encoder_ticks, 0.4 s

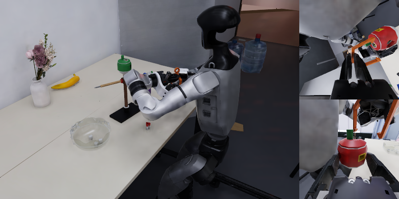R joints -35 -55 61 -1 55 -27 69, 145 -15 134, -39 92 -1, 92 39 0, 60. L joints -54 55 -25 -5 72 -86 45, 148 25 234, -49 -87 -9, 43 -15 -89, 6. Camera -264 889 718, 46 -72 -52, -84 -54 0
1653,1417,2746,2031,2673,1741,2836,60,1435,2677,1762,1992,2862,1071,2565,6

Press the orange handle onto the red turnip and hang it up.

1653,1416,2746,2032,2673,1741,2836,45,1394,2656,1688,1970,2899,1144,2662,0
